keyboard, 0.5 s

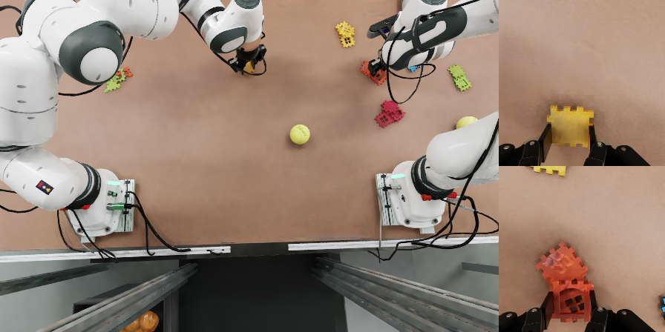R 472 1024 593, 1 100 -2, 90 0 45, 44. L -8 1025 602, -1 100 1, 89 0 46, 44. Camera 1052, 0 97 22, 100 0 0

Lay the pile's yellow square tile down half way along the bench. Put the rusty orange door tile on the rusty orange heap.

R> r1 x40 L> d1 s1 x40
